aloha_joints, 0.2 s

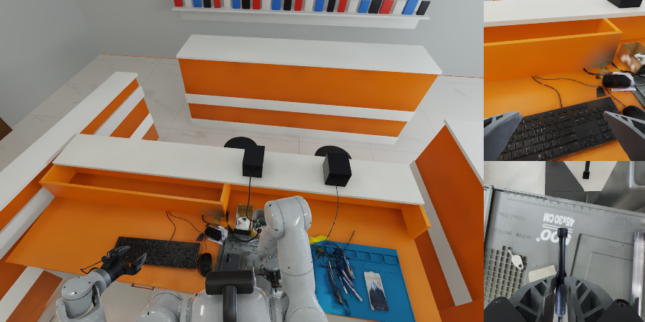R joints -135 96 101 -137 13 -8 8, 191 -174 57, -15 -11 -98, -1 99 -11, 10. L joints 140 -61 -166 -128 -29 45 -69, 255 408 252, 75 -31 -58, -38 -93 1, 79. Camera -102 -41 1229, 65 0 -76, -2 -100 -2
[2.440, -1.065, -2.906, -2.236, -0.513, 0.786, -1.204, 1.00, -2.354, 1.670, 1.760, -2.385, 0.228, -0.138, 0.148, 0.12]

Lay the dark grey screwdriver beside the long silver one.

[2.440, -1.065, -2.906, -2.236, -0.513, 0.786, -1.204, 1.00, -2.487, 1.759, 1.788, -2.347, 0.297, 0.012, 0.009, 0.00]
